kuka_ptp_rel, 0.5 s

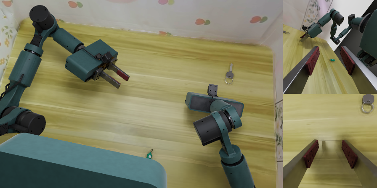R joints 148 -102 55 95 -4 -102 -145, 446 -216 41, 43 7 -90, 4 -100 -6, 42. L joints -153 -108 87 -60 -73 109 54, 408 58 172, -43 -90 -3, -77 36 53, 38. Camera 163 -54 859, 30 6 -95, 20 -98 0

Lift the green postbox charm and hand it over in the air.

R: PTP_REL {A1 -5.64, A2 -10.92, A3 -7.94, A4 4.94, A5 -3.61, A6 -17.36, A7 7.27}
R: GRIP(47.7)
L: GRIP(38.1)
